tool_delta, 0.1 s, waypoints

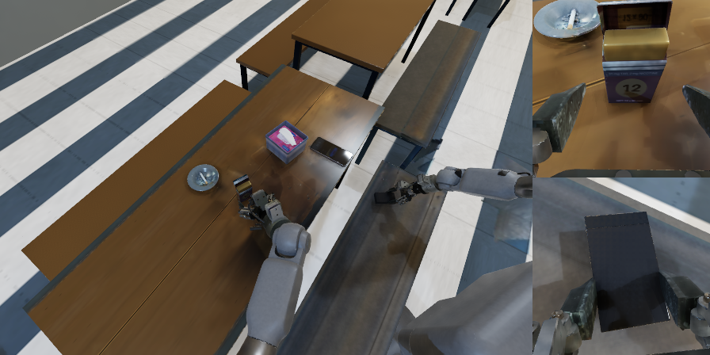R 616 1177 606, -50 86 14, 8 -12 99, 54. L -61 847 439, -46 51 73, 86 3 51, 82. Camera 1225, 0 85 52, 100 0 0

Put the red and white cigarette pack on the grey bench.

R490497519500500500460 L498499534499500500501
